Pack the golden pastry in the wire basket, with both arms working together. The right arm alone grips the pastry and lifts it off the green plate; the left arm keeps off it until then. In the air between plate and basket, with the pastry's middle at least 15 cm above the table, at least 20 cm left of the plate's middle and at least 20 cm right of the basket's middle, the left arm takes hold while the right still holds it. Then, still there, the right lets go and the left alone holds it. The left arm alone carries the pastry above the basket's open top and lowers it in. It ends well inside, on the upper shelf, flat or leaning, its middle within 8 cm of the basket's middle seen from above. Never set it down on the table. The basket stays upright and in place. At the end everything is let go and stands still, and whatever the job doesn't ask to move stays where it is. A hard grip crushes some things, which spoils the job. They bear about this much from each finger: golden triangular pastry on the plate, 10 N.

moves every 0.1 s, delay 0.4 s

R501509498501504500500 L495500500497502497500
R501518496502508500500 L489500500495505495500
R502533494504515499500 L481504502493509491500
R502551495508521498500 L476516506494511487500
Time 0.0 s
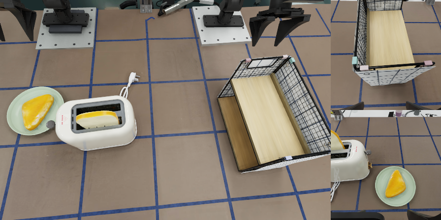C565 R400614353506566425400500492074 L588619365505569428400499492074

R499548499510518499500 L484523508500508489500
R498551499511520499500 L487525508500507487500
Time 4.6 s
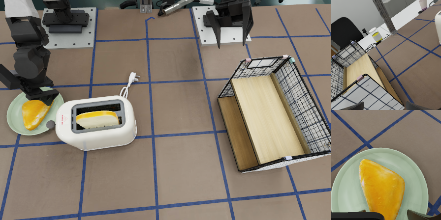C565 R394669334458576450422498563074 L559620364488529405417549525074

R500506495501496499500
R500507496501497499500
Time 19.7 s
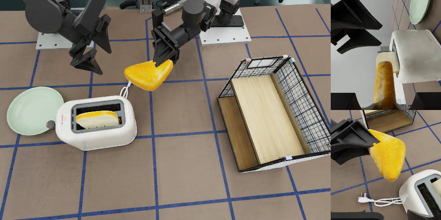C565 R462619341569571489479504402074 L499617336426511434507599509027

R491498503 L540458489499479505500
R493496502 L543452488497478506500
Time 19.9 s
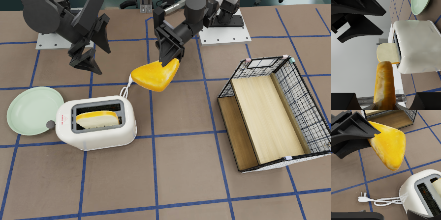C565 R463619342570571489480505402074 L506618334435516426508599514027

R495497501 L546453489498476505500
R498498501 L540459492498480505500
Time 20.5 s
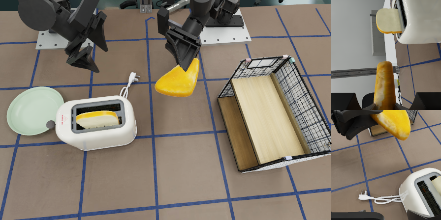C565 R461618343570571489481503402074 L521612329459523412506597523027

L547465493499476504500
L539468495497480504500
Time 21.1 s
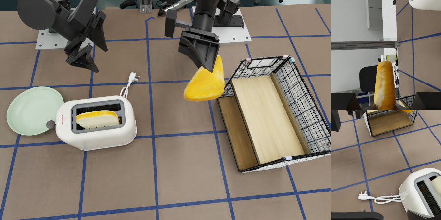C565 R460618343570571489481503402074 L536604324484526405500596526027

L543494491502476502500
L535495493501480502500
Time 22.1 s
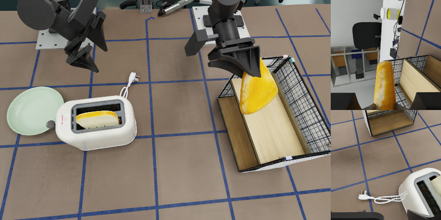C565 R460618343570571489481503402074 L563600317529535411489594533027

L533498494498481501500
L530510493497483501500
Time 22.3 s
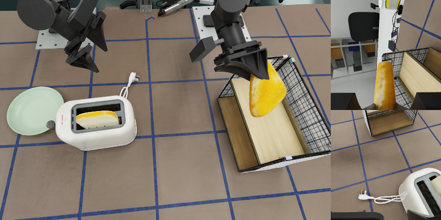C565 R460618343570571489481503402074 L569600315539537416486593534027

L526520492498485501500
L523524490499486501500
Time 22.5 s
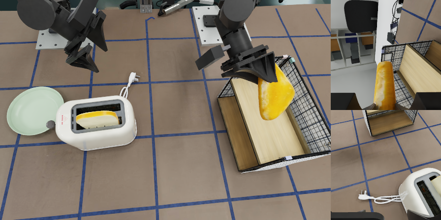C565 R460618343570571489481503402074 L574600314546539420484592536027

L518532490499489501500
L513533492498493501500
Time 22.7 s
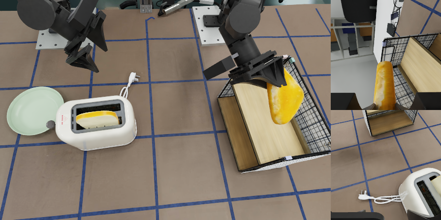C565 R460618343570571489481503402074 L579602312554538425481592533027

L508530493498495501500
L506527499501496500500
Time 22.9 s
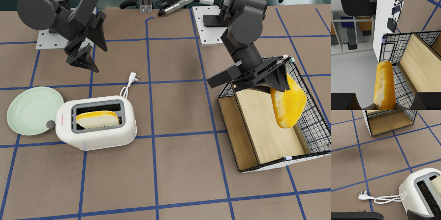C565 R460618343569571489481503402074 L582606310557539428479592533027

L506530500502497499500
L506531500502497499500
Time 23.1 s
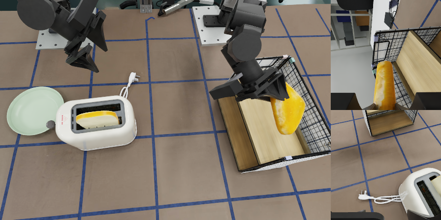C565 R460618343569571489481503402074 L584610308559538429477593530027

L507530501503497499500
L507527501503497499500
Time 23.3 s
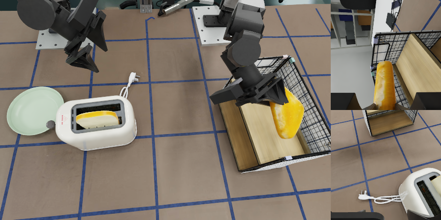C565 R460618343569571489481503402074 L584613307559537429477593529027

L507524502502497499500
L506521502502497499500
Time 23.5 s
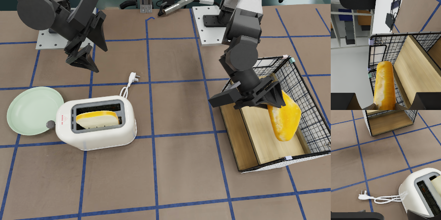C565 R460618343569571489481503402074 L584616306559537429476593528027

L506521503503497499500
L506521504503497499500
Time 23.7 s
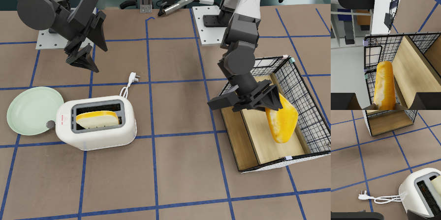C565 R460618343569571489481503402074 L584619306560537429476593529027

L506522504502497499500
L506521504502497499500
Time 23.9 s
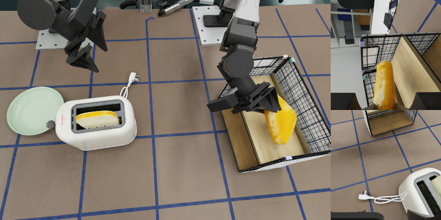C565 R460618342569571489481503402074 L584621305560537429476593529027

L506518505503497499500
L506515505503497499500
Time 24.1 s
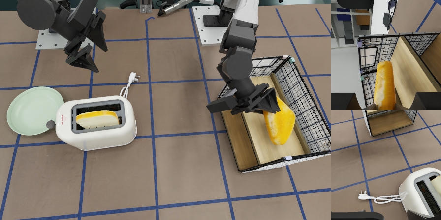C565 R460618342569571488481503402074 L584622305560537429476593529027

L506513504502497499500
L506513505502497499500
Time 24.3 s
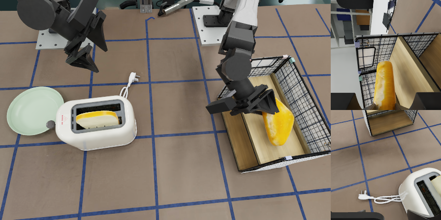C565 R460618342569571488481503402074 L584623305560537429476593529027

L506512505502497499500
L506510504502497499500
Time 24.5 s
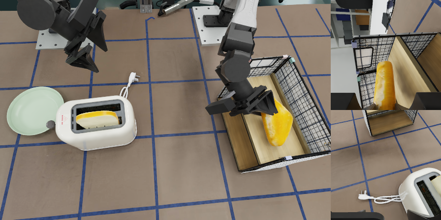C565 R460618342569571488481503402074 L584624305560537429476593529027

L504506502
L502502501
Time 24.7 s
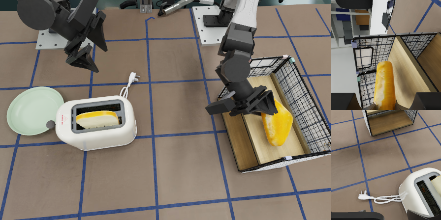C565 R460618342569571488481503402074 L584625306560538430477593530027

hold
hold
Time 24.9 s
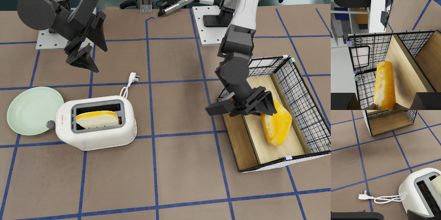C565 R460618342569571488481503402074 L585626306562538431477592530027

hold
L499500500500501500528
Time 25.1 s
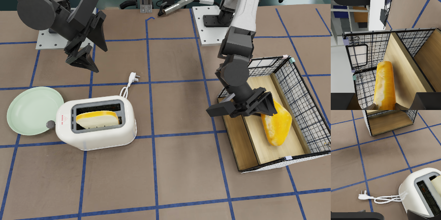C565 R460618342569571488481503402074 L586627306562538431477593530027

L499500500500501500528
L499500500500501500516
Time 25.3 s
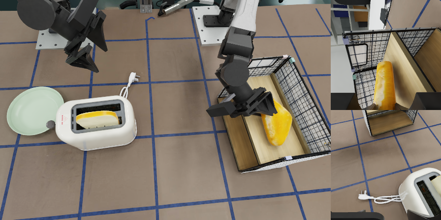C565 R460618342569571488481503402074 L586627306562538432477593530027

hold
L499498499
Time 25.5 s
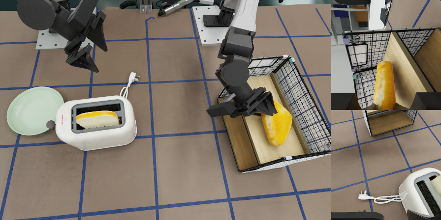C565 R460618342569571488481503402074 L586627306562538432477593530048

hold
hold
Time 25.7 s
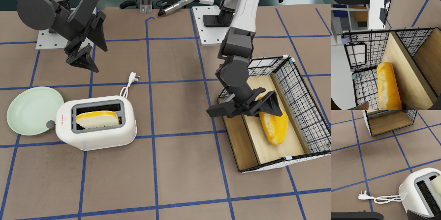C565 R460618342569571488481503402074 L586627307562538432477592530055

L493497507
L486495515
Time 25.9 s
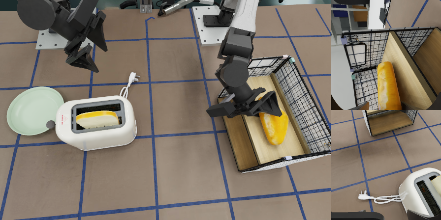C565 R460618342569571489481503402074 L586627306562538432477592530055

L479489524
L469475531496500501500
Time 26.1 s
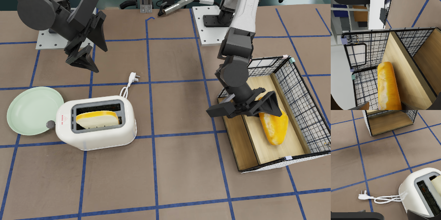C565 R460618342569571489481503402074 L586627306562538432477593530055

L470473528496500502500
L463459520494500503512
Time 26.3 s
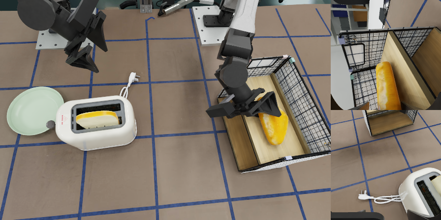C565 R460618342569571489481503402074 L586631308563539433478592533055

L460446514493499503512
L459436505490498504513
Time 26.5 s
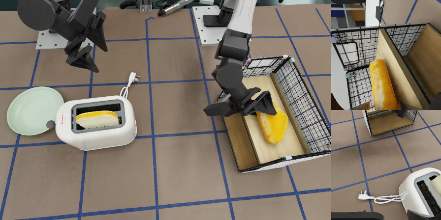C565 R460618342569571489481503402074 L581631313563540433479591535054

L458438497487498505507
L473465495490498504500
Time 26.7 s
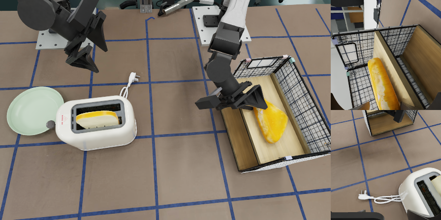C565 R460618342569571489481503402074 L577630316563542434480590539061

L486490496494498502500
L495502499
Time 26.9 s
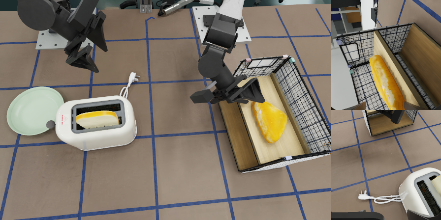C565 R460618342569571489481503402074 L571620317562542434480590538069

L496500499
L496495500
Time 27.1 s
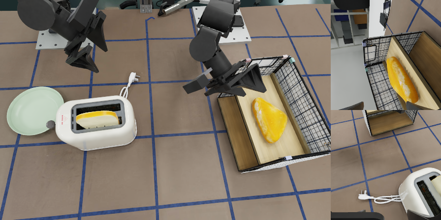C565 R460618342569571489481503402074 L565611316562538431478592532075

L496495500
L496495500
